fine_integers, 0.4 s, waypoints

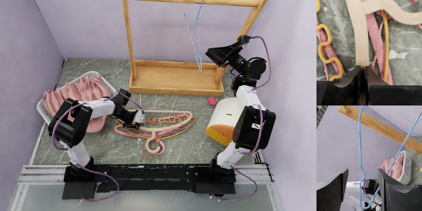R 420 -237 409, 58 77 26, 50 -8 -86, 48. L 234 70 38, -19 -73 -66, -96 28 -4, 8. Camera -186 10 966, 52 -4 -86, 0 -100 4
41968,-23723,40904,-13643,1205,-9383,4834,23449,7050,3806,14161,-19307,6880,759

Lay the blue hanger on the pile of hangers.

45126,-20428,43385,-13432,1318,-9707,3954,22185,7534,3620,14375,-18921,6071,3226
